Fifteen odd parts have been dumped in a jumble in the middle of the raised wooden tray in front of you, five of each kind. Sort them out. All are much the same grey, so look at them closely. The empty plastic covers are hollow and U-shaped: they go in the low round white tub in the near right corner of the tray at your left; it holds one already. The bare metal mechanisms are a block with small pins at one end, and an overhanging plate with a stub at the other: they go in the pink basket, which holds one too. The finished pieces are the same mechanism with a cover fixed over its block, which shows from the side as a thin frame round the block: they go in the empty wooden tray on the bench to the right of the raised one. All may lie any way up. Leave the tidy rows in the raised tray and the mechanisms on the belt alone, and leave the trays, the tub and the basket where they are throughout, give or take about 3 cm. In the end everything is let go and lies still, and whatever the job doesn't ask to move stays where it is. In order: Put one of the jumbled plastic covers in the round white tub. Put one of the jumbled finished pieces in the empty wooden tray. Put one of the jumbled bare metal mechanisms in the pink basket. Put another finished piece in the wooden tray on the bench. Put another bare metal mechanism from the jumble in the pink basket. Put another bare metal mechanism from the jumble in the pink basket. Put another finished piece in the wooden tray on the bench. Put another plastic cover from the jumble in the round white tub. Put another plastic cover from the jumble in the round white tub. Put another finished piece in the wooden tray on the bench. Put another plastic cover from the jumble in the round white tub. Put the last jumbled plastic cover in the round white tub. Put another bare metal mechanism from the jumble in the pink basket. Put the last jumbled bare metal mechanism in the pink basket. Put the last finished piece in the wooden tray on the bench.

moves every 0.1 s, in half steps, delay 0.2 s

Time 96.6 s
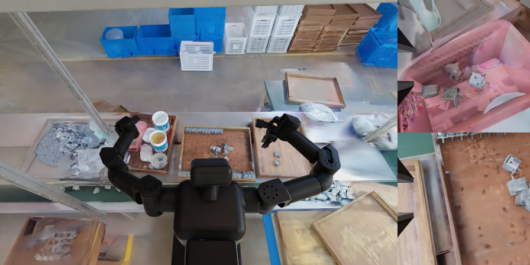C556 R603766404475596489523517596039e635696329 L358777434464591521566541436037e396712344

L470434504494518501500
L486476500
hold
hold
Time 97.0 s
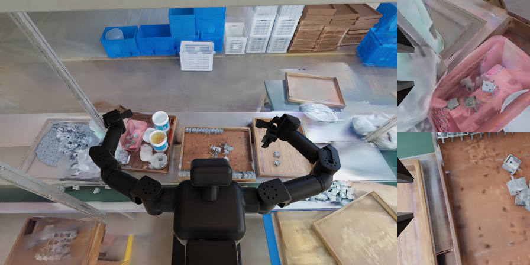C556 R603766404475596489523517596039e635696330 L352763435466592521555537426037e392705342

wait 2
R482506501502494498500e497500507
R434518503506474489500e486502530
R375530502511448480500e470500559
R325534489517426477500e455498577
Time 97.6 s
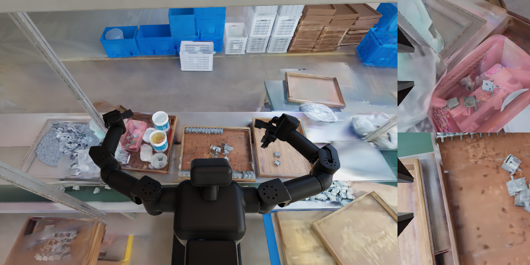C556 R598768405480597490517513598039e633696333 L352763435466592521555537425037e392705342

R305532467523416478500e443492583
R306526445526412482500e439488580
R330518429523420489500e437486570
R370512428517436493500e447486554
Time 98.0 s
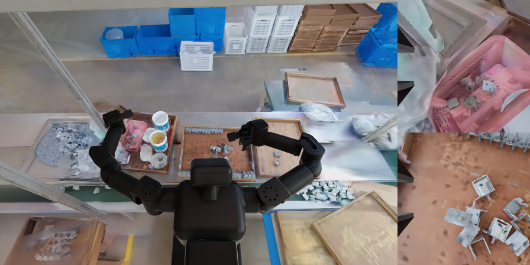C556 R560774400499600502461498592039e624695347 L352763435466592521555537425037e392705342

R424506448512460496500e466490531
R472502476504484497500e486496512
R495500497
hold
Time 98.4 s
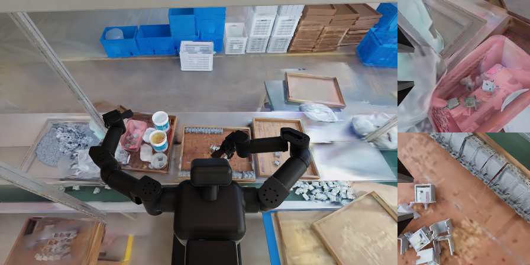C556 R542776389500599510434492575039e616693356 L352763435466592521555537425037e392705342

hold
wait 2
R502512502500500500520
R503524504500500500520
R502532500498500500513
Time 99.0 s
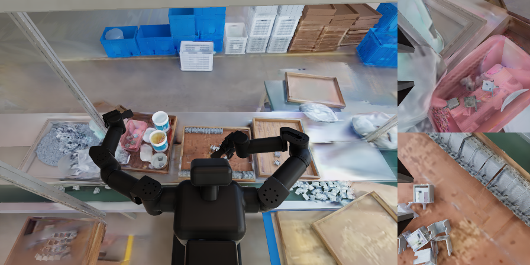C556 R542776390500599511434492575045e615693356 L352763435466592521555537425037e392705342

R500532500
R502530500
R502530500
R502530500
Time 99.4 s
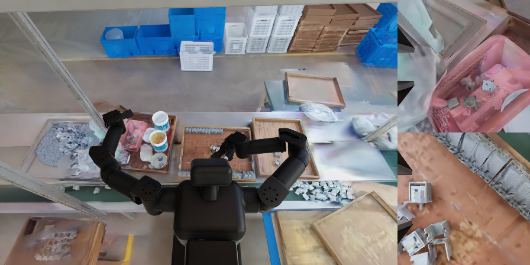C556 R542782391500599510435492575058e614696357 L352763435466592521555537425037e392705342

R502532500
R502532500
R502530498
R500528498
